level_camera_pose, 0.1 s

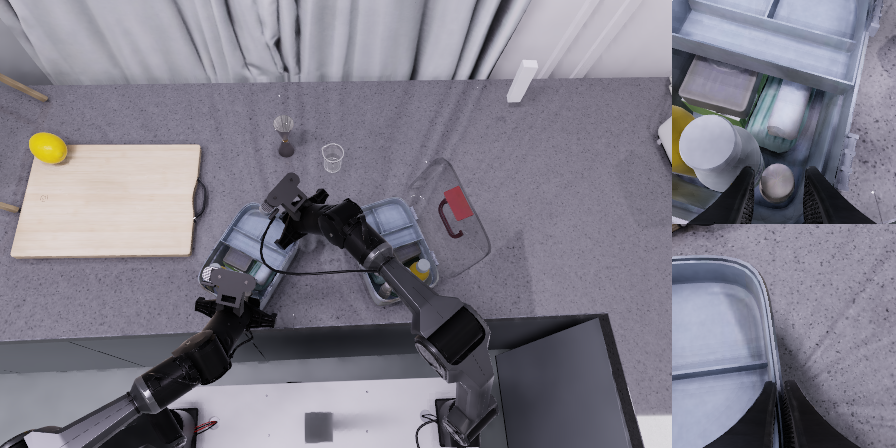R -70 921 394, -50 79 34, 58 1 81, 3. L -137 912 226, 13 78 61, 98 0 -21, 25. Camera 1013, 3 92 38, 100 -4 0
R482730349450579534558501581003 L466728307513578561598500479025

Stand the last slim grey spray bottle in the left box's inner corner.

R482730349450579534558501581000 L465722305523578558594497467025
